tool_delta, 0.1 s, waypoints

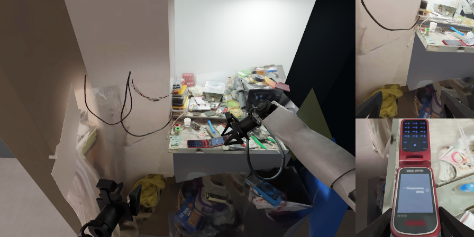R 212 538 591, -68 73 2, 0 -3 100, 52. L -158 517 338, 27 19 94, 96 -15 -24, 69. Base. Camera 574, 0 58 81, 100 0 0

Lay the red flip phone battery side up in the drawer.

R500500500501501500492 L515510504498501499499 B500500500
